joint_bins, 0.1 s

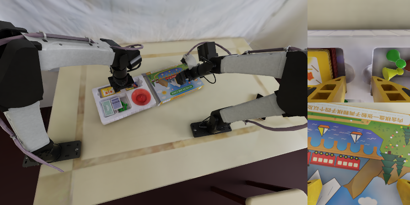R joints 6 79 35 -15 -8 -16, 304 -293 55, 48 20 -85, 41 -91 2, 94. L joints -51 119 88 -59 -6 -67, 259 60 43, 8 7 -99, 27 -96 -5, 30. Camera -86 0 567, 42 -15 -89, -17 -98 8

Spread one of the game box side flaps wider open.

128 128 128 128 128 129 255 128 129 129 128 129 128 0
